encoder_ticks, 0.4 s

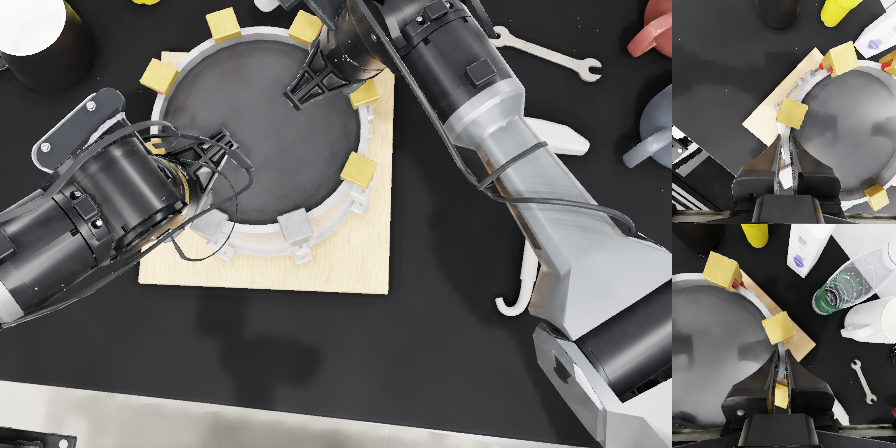R joints 35 123 -118 1 70 -12, 410 0 137, 24 24 -94, 74 -68 2, 8. L joints -45 88 -69 15 67 -95, 268 130 137, 26 6 -96, 71 -69 15, 9. Camera 101 -26 800, 22 2 -97, 8 -100 0
2443,3449,709,2061,2848,1914,8,1538,3045,1263,2224,2805,965,9

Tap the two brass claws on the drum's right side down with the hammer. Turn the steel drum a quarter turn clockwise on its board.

2448,3429,729,2045,2850,1971,0,1548,3036,1264,2231,2800,1030,0
